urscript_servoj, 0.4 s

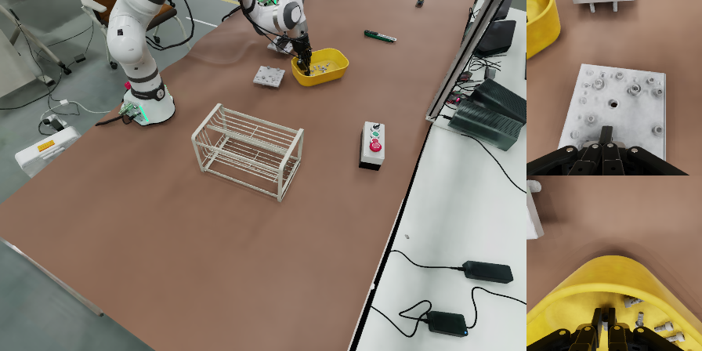R joints 42 40 12 -104 -50 146 -97, 435 -2 20, 36 -3 -93, -14 99 -8, 11. L joints -51 6 -8 -153 -122 165 144, 242 173 50, 7 -53 -85, -99 -14 0, 0. Camera 861 -1133 869, -30 51 -81, 87 50 -1
servoj([0.7284, 0.7059, 0.2101, -1.8097, -0.8663, 2.5494, -1.6877]) # right
rq_move(222) # right
servoj([-0.8896, 0.1082, -0.1352, -2.6621, -2.1284, 2.8790, 2.5211]) # left
rq_move(255) # left

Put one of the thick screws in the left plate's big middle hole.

servoj([0.6590, 0.6280, 0.3105, -1.8053, -0.7009, 2.4399, -1.8026]) # right
rq_move(255) # right
